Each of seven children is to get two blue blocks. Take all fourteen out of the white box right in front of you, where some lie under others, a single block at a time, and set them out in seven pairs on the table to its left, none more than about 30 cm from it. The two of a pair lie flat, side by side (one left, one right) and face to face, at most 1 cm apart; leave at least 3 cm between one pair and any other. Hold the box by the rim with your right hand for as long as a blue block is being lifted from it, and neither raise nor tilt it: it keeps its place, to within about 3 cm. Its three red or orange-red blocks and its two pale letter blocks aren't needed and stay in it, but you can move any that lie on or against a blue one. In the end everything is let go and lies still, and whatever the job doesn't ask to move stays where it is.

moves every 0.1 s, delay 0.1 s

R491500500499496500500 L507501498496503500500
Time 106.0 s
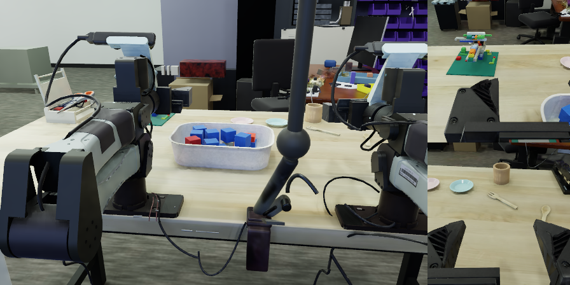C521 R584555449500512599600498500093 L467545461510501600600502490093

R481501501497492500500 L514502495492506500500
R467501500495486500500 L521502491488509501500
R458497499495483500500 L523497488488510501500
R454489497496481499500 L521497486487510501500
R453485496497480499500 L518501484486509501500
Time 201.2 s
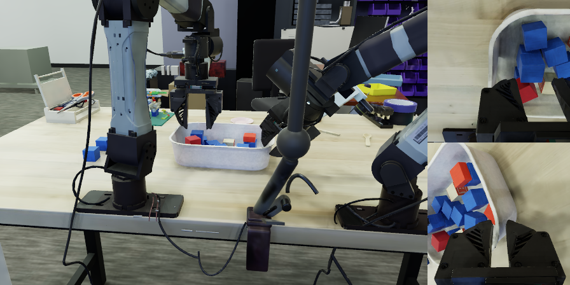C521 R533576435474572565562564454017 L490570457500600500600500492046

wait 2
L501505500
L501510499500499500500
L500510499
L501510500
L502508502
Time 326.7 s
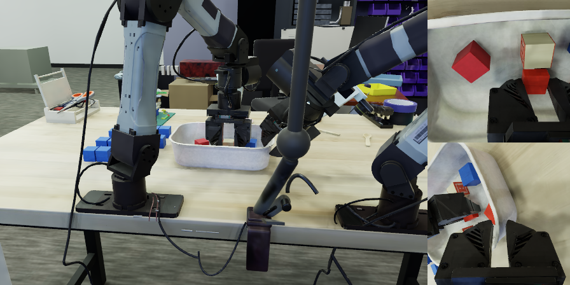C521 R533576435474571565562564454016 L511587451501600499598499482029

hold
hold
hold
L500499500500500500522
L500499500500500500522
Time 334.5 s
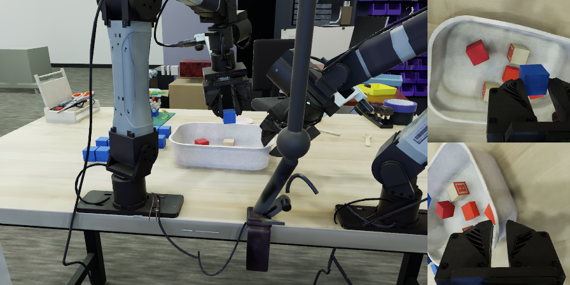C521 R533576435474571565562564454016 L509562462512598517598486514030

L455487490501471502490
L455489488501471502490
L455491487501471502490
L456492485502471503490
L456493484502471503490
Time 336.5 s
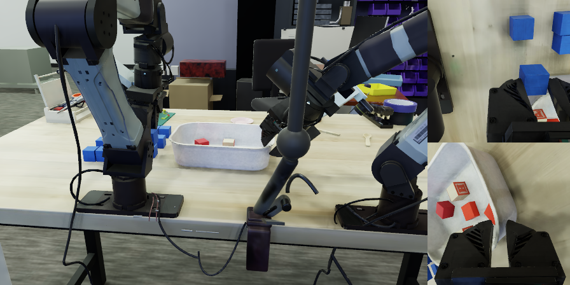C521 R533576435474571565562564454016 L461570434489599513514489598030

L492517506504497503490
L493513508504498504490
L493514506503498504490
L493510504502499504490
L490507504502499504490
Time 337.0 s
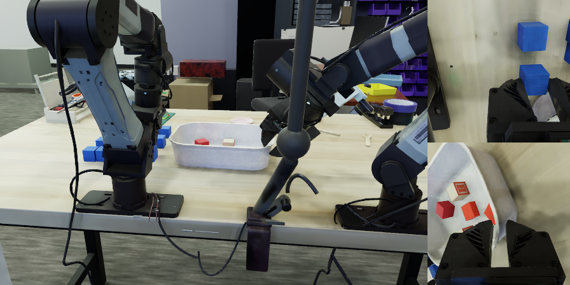C521 R533576435474571565562564454016 L461579434489599513512489599030

L488504503502499504490
L487505502501499504490
L487505500500500504490
L488505500499500504490
L489505499499500504490
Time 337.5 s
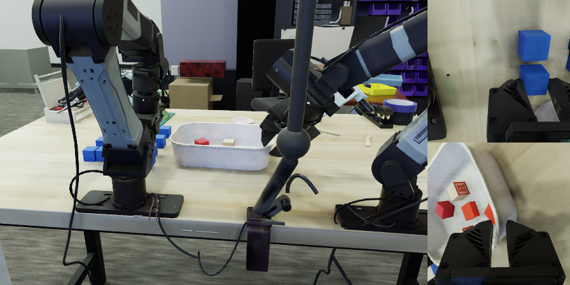C521 R533576435474571565562564454016 L459582435488598513511488599030

L490504498498500504490
L492501498499500503490
L493499499500500503490
L494498499500500503490
L494498498500500503490
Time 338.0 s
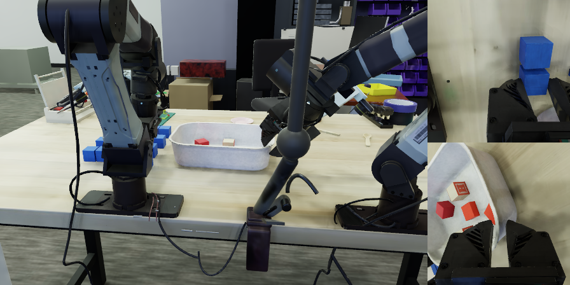C521 R533576435474571565562564454016 L458584436488599512511489599030

L494497497500500503490
L494497497500500503490
L494497497500500503490
L494497497500500503490
L494497497500500503490
L494497497500499503490
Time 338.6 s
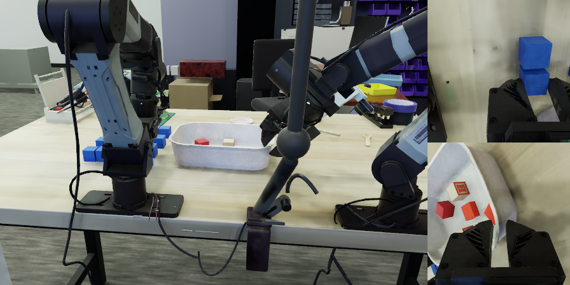C521 R533576435474571565562564454016 L457584436488599512512489599030

L494497497500499503490
L494497497500499503490
L494497497500499503490
R500500500500500500540 L494500497500499503490
R500500500500500500540 L494502497500499503490
R501492499500500499540 L495501497500499503524
R501483499500500499520 L495501498500499503524
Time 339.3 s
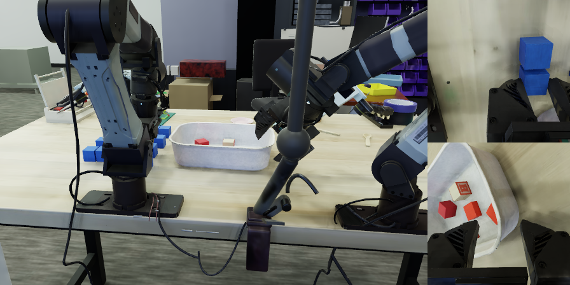C521 R532575435473571565561565455060 L457584435488599512512490599033

R502471499499500499510 L495491498500499503517
R503463499 L495481499
R506468497498500497500 L495466499
R509476494497500495500 L495454500
R511488492496500494500 L495452498
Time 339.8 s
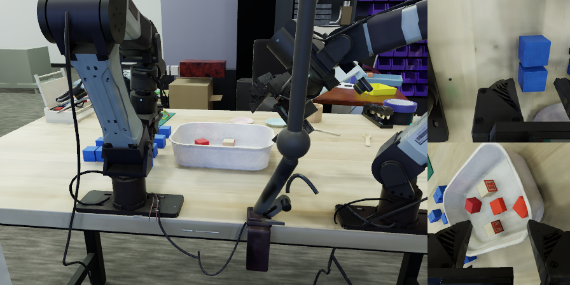C521 R529559437470568567558569457075 L457578437488598513512488599052

R511494493496500494500 L495459493498499503500
R510497494497500495500 L494468489496499503500
R509500495497500495500 L495474488496499503500
R507501495498500496500 L495477490497499503500
R506502496498500497500 L495480491497499503500
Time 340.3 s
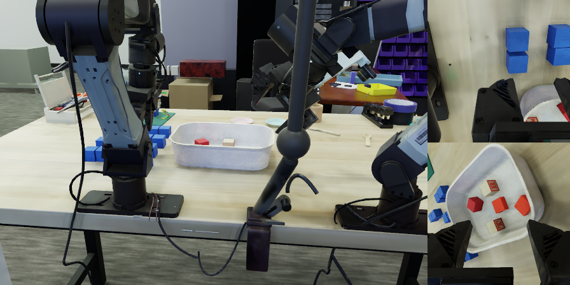C521 R531556436472570566560567455075 L457567437488598514512488598052

R505502497498500497500 L495482493498499503500
R505502498 L495485494498499503500
R504501497 L495486494499499503500
R504502497 L495486495
R504502497 L495484496
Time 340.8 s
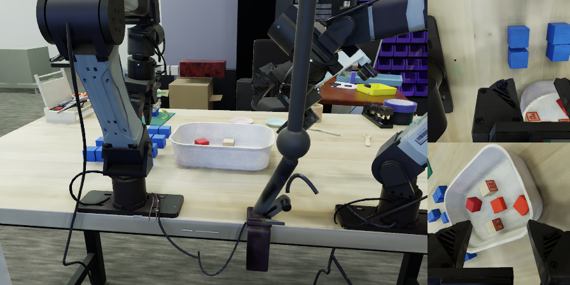C521 R531557436473570566560566455075 L457563436487598512512489599052

R504501498 L495485497
R504501498 L495488497
R504501497 L495491496
R504502497 L496493496
R504502497 L495492497
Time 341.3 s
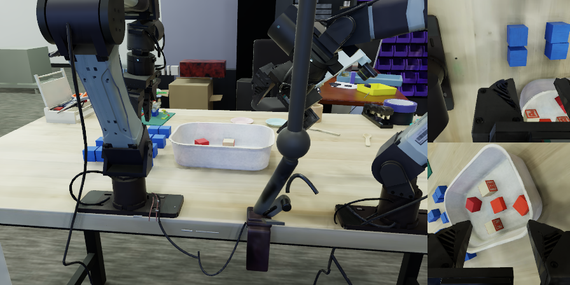C521 R531556436473570566560566455075 L457561436487598512512489599052

R504502498 L495492497
R504501497 L496492497
R503501497 L496492498
R503502497 L496492498
R504501498 L495492498
R504501498 L495492498
R504501498 L496492498
R503501497 L496492498
R503501497 L496492498
R503501498 L495492498
R504501498 L495492498
R504501498 L496494498
R503501497 L497495498
R503501497 L497495498
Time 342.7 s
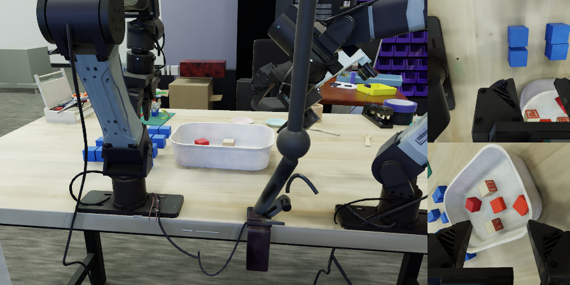C521 R531556436473570566561566455075 L457561436486598512512490599052

R504501498 L497495498
R504501498 L497495498
R504502498 L497495499
R503501497 L498495499
R503501497 L498496499
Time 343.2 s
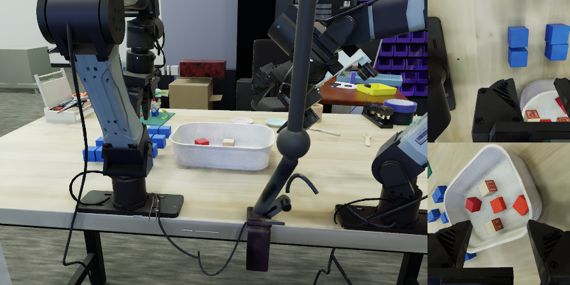C521 R531556436473570566561566455075 L457560435486598512512490599052

done
